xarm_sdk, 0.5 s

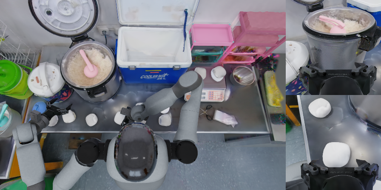R 243 121 75, 12 41 -90, 97 -26 1, 100. L 303 472 286, 77 -29 -57, -37 -93 -2, 102. Camera -12 -14 1308, 33 -1 -94, 1 -100 1
right.set_servo_cartesian([243.5, 121.1, 74.7, 179.5, -25.3, 75.3])
right.set_gripper_position(839)
left.set_servo_cartesian([302.6, 472.1, 285.7, -177.8, -55.0, -23.2])
left.set_gripper_position(850)

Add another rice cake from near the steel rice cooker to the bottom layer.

right.set_servo_cartesian([249.2, 144.5, 15.5, 179.6, -25.1, 75.1])
right.set_gripper_position(848)
